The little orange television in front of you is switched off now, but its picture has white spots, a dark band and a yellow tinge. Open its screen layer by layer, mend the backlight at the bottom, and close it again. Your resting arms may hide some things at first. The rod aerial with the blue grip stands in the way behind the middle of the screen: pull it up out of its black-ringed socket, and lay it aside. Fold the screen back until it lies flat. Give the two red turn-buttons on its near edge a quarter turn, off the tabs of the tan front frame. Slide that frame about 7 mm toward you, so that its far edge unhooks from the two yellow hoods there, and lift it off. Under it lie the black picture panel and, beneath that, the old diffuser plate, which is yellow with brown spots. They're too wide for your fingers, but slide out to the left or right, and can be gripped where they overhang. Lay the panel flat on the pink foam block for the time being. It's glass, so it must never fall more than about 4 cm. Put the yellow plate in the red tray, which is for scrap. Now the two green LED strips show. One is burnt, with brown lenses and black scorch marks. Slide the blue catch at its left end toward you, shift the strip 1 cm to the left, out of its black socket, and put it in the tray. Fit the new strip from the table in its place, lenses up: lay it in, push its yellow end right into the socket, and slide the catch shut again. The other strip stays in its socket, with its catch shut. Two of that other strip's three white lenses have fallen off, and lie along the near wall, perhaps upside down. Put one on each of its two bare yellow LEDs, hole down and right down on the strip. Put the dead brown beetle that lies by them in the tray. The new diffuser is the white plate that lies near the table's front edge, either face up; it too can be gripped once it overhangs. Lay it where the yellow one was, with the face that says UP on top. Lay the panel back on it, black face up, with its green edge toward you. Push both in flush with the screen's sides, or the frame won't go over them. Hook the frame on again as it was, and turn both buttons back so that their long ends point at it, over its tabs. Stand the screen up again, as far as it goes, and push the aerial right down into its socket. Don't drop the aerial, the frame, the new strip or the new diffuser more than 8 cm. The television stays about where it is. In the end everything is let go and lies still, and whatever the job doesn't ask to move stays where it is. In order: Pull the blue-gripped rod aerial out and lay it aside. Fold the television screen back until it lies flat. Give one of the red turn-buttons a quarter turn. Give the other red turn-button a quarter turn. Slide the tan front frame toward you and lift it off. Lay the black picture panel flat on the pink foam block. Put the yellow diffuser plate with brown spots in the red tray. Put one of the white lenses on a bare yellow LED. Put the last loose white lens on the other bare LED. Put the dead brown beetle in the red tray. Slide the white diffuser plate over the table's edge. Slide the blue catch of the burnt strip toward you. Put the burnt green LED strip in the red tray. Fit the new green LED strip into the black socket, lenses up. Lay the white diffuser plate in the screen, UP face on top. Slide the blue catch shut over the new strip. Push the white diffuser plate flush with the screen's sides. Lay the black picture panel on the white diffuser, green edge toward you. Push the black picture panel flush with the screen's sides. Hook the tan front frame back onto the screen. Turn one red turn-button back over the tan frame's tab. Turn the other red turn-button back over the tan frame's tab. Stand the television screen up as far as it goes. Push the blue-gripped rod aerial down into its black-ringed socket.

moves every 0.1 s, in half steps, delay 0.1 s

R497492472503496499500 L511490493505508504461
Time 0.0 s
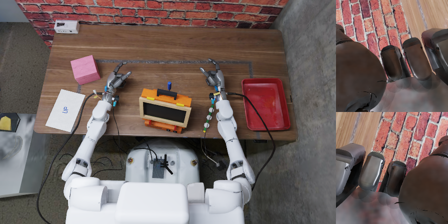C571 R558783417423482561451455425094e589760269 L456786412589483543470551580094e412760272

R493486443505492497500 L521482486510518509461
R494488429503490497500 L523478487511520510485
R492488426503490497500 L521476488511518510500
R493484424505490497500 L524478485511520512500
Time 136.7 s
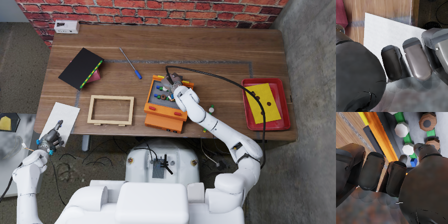C571 R508784381501600508520508402018e591745292 L367805337556530577456590497092e391734208

R445500495497504501500 L498486493
R439504495496506501500 L497480491501498498500
R419502490495504503500 L497478491501496496500
R446502493 L496484492
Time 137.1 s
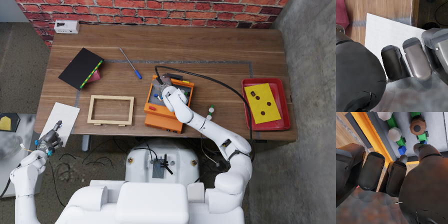C571 R496785380500600505517505402018e582748296 L367802336555530578457590496092e391734207

R478500497 L484492472501486490500
L472496449504476482500
Re507488511 L465500434503470478500
Re509486511 L463500431503470478500
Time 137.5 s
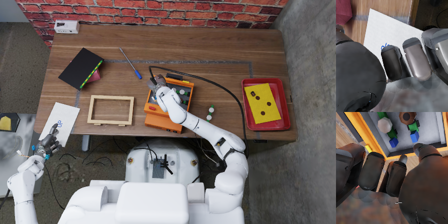C571 R491785379499600504517504401018e577748298 L363801328547522585468595493092e396734201

L463498433502470480500
L463500433502470480500
L463500433503470478500
L463500431503470478500
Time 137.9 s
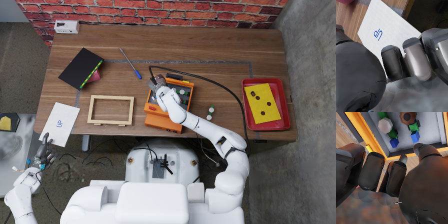C571 R491785379500600504517504401018e578747299 L358800317534515593483598491092e403735195

L463506431502470480500
L466508436502474482500
Re507488511 L477508455502482488500
Re507486511 L484518472500490494460
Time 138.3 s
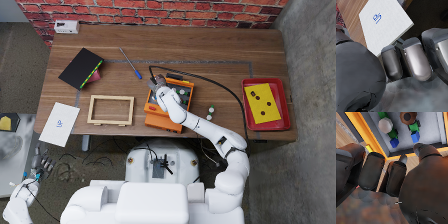C571 R491785379499600504517504401018e578746299 L352801306518509598498600491092e409736190

L493526483501494496460
L495528488501496498471
L498524493501496496490
L497518495501498498495
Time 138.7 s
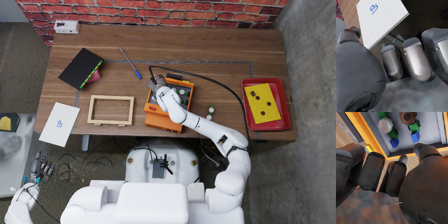C571 R491785379499600504517504401018e579745301 L350806302514508599502600491040e411737190

L497516495501498498500
L499514496
Re505488510 L499514496
Re505486510 L499514497501498498500
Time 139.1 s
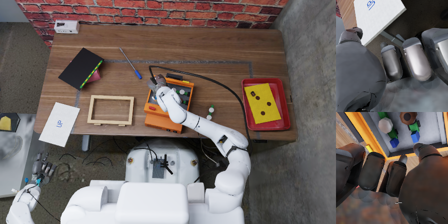C571 R491785379499600504517504401018e579745301 L350808301513508599502600491040e411737190

L499510497
L500506500
hold
hold
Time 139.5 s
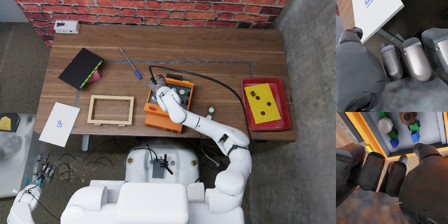C571 R491785379499600504517504401018e580743302 L349810300512508599503600491040e412738191

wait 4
R499518502
R501534504498502499500
R502548501
R498546499
